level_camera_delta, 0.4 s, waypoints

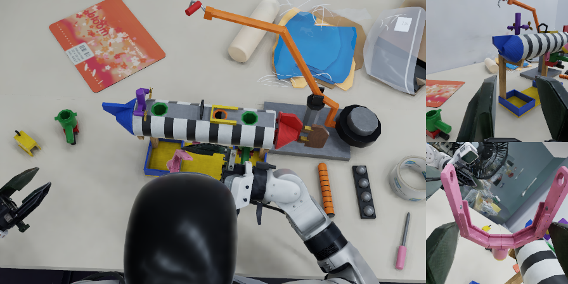R -48 669 327, -99 -12 11, 16 -62 77, 73. L -295 702 332, 71 -19 68, 69 0 -72, 33. Camera 893, 0 87 50, 100 0 0

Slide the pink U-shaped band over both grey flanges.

R499498499500499501490 L513500500504497503501
